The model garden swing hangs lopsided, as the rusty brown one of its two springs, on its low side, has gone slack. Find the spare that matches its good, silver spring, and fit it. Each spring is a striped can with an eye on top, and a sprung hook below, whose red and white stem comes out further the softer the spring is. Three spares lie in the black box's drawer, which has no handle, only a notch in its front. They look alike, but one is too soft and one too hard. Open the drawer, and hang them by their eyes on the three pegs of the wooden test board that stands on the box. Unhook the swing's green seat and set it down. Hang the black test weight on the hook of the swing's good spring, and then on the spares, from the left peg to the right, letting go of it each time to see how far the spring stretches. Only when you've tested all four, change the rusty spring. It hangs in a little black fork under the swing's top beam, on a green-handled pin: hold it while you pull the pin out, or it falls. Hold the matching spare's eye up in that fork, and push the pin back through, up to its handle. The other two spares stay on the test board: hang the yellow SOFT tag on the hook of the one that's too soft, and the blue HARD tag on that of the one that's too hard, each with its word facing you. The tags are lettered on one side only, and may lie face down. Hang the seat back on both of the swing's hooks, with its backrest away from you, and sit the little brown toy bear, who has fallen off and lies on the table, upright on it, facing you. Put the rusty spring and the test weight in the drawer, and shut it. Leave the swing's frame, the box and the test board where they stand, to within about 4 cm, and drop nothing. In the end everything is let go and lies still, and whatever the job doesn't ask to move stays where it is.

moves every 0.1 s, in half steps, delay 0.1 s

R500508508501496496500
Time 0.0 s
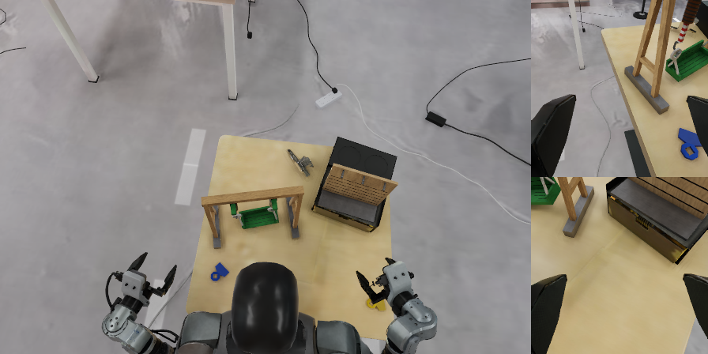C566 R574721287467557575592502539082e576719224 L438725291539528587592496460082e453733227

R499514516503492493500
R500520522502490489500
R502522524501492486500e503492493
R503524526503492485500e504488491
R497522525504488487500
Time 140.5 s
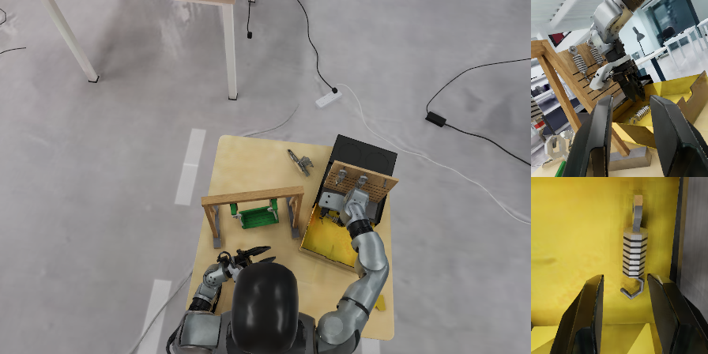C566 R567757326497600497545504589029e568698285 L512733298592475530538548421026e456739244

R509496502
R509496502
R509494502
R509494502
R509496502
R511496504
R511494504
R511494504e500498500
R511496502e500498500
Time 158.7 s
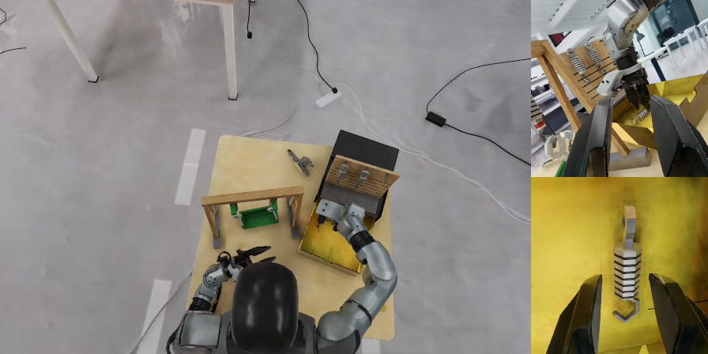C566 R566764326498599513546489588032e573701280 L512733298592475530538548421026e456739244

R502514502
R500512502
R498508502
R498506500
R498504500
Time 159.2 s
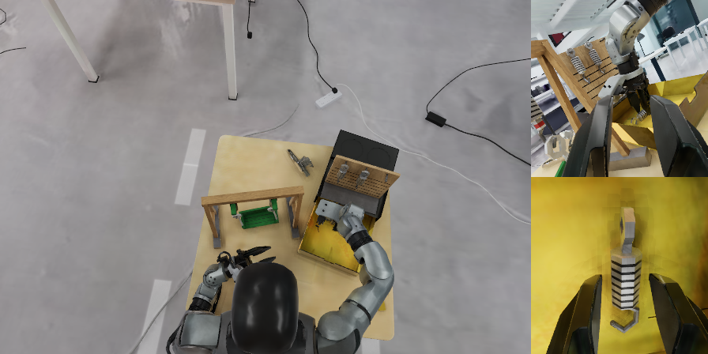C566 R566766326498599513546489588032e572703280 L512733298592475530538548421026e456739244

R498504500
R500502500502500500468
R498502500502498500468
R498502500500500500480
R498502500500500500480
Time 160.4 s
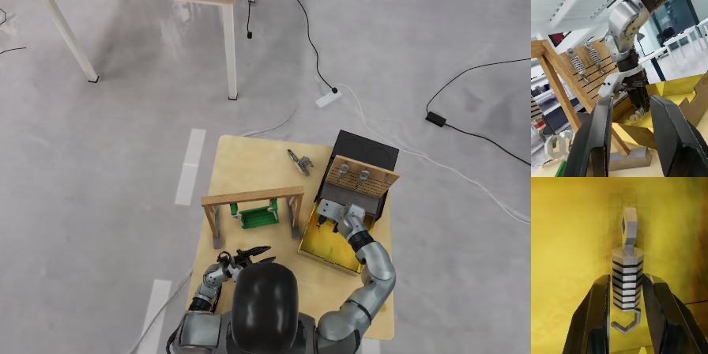C566 R567764326499599514546488588020e573701280 L512733298592475530538548421026e456739244

R494468501
R494468501
R496466501
R496464501
R494466501
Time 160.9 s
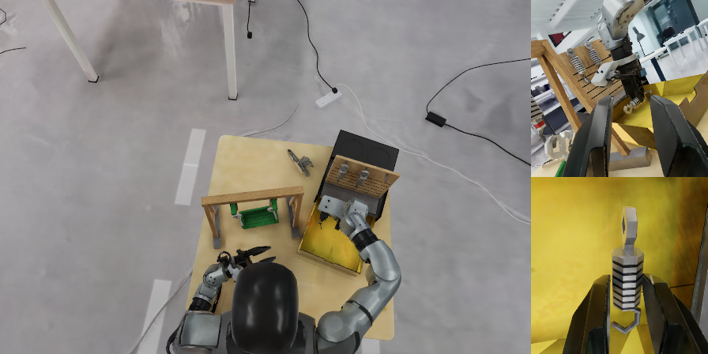C566 R567756327499599514546488588020e574698279 L512733298592475530538548421026e456739244

R494466499
R496466499
R496474499
R496486499
R496496501
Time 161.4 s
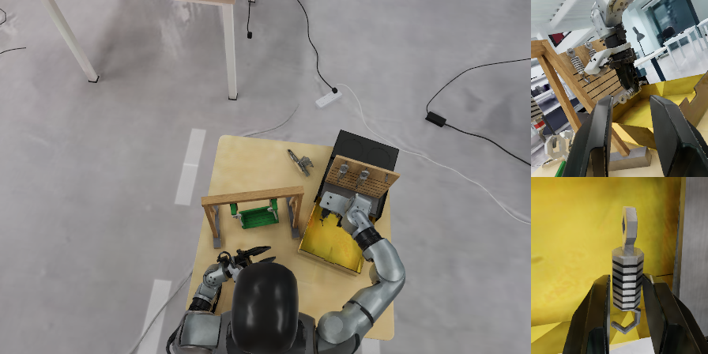C566 R567750327499599514546488588020e575694279 L512733298592475530538548421026e456739244

R496496501
R496496503
R496496501
R496496503
R496496501
R496496503
R496498501
R496498501
R496498501
R496498503
R496498503
R494494501504496501490 L500500500505498503500
R488490500508492500490 L500500502507496507500
R480482500516484501490 L501498504516492511500
R473476499523480502490 L503496506523490516500
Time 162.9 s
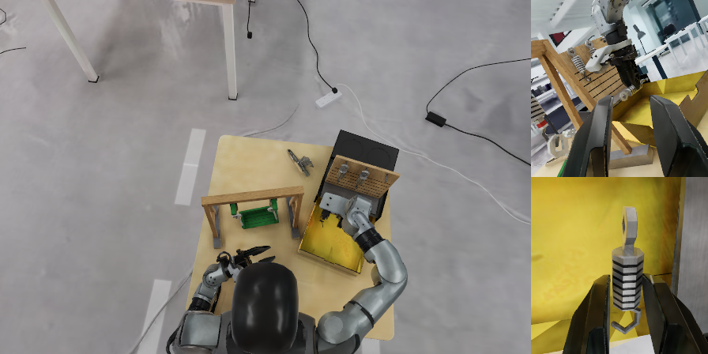C566 R566749326500599517543485589020e576693278 L512733299592476530539551423026e457739244

R476482501516484501490 L503498504521492512500
R472480501518482501490 L503498504523492512500
R472478501522480500490 L503498504525492514500
R471476499523480502490 L503500506525492514500
R469476500525480501490 L503498506527492515500
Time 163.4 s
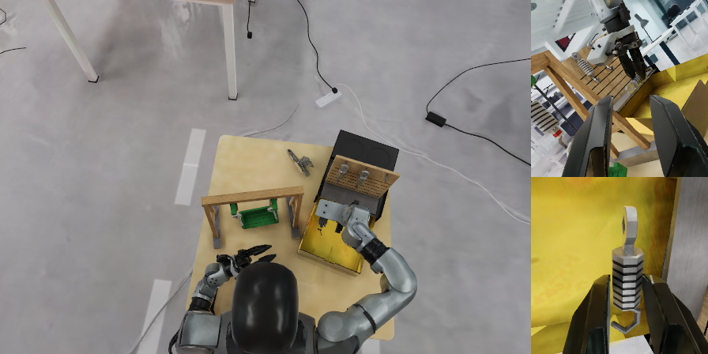C566 R563746326498595531531471591020e580692273 L512733299592481533537567435026e458740244

R469474498529478501490 L503496506531490514500
R471476497526480499490 L503498506529492513500
R467476498527480501490 L503496506531494512500
R467476496529480501490 L503498506531492512500
R473478495526482499490 L503502504527492511500
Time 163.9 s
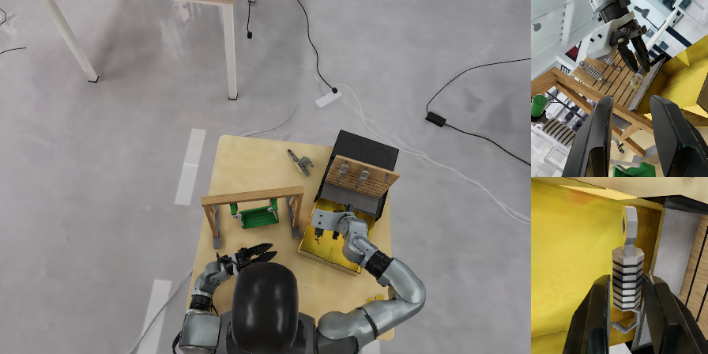C566 R559742325494588548518454587020e584691268 L513732301592483535533583454026e461741245

R470478491526482499490 L503502504526494509500
R470478489528482499490 L503500506530494509500
R471480489528484499490 L503502506528494509500
R471478489530484498490 L503502504528496509500
R473478487530486496490 L503502504528496509500
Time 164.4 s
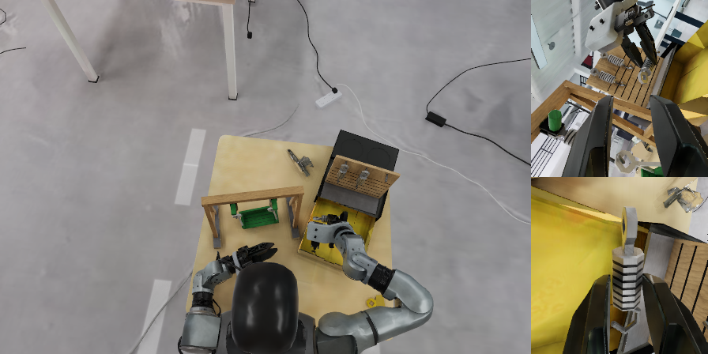C566 R553739322488578562507438578020e586690262 L514732302591481536529593475026e464741247

R475478484530486496490 L503502504528496507500
R472478483530486496490 L502504502525496505500e496500509
R476480480530486496490 L502502502523498506500e485498507
R474482480530486496490 L504502501524498508500
R483488485520490496490 L507498503517498503500
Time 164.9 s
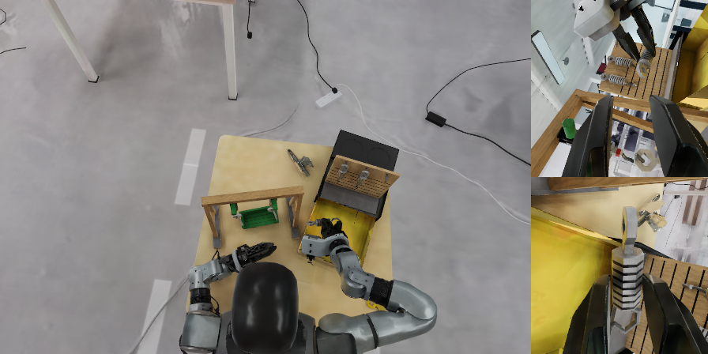C566 R549736319483563576498423564020e587690258 L514732302591479535524597495026e465741249

R481486485520490496490 L505498503513498502500
R483488485520486500490 L502496502510498500500e482496503
R487492486516490499490 L502496502506500501500e480496502
R486492488508496499490e497604452 L504496499
R479486486514496497490e490636435 L504492501504500497500
